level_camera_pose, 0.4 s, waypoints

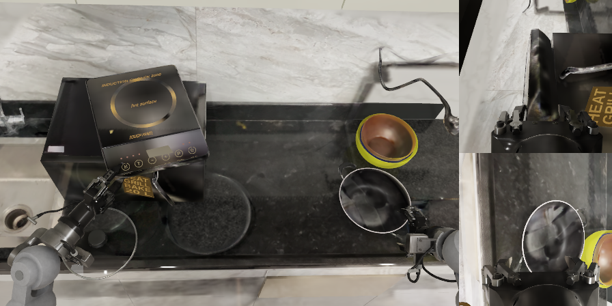R 522 1083 451, -5 85 53, -2 -53 85, 86. L -226 970 540, 53 2 85, 0 100 -2, 53. Camera 1250, 4 85 53, 100 -5 0
R631771363495585553498447585086 L443743385553502585500600498053

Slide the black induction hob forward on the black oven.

R631771363495585552498447585088 L456740375553500585500600500032
